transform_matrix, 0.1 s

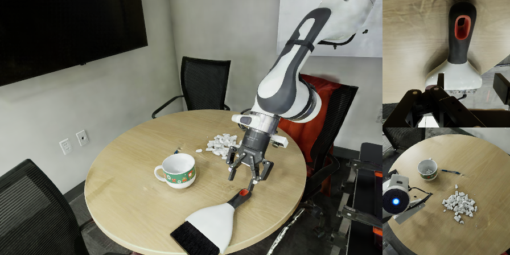R 479 106 91, 11 56 -82, -98 20 0, 66. Camera 267 577 581, 55 -69 -48, -81 -57 -11
matrix: -0.163 -0.981 0.108 0.479 -0.805 0.195 0.560 0.106 -0.570 0.004 -0.822 0.091; gripper: 0.066

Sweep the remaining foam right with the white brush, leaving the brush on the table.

matrix: -0.170 -0.979 0.117 0.487 -0.800 0.206 0.564 0.104 -0.575 0.002 -0.818 0.089
